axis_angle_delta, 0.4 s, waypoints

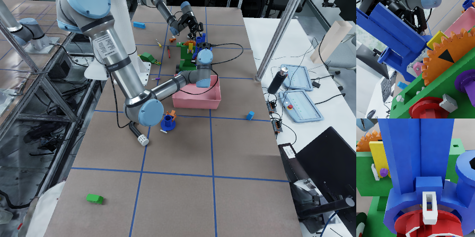R 512 -115 215, -1 71 -70, 100 -2 -4, 23. L 505 146 234, 37 -86 -34, -65 1 -76, 45. Camera 420 -1132 1012, -3 57 -82, 100 5 0

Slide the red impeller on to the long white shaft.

right position: 0.1 0.9 0.0; rotation: -0.74 0.47 -0.47 0.2; gripper: 0.0
left position: 0.0 0.0 0.0; rotation: 0.11 0.14 -0.98 0.1; gripper: 4.5
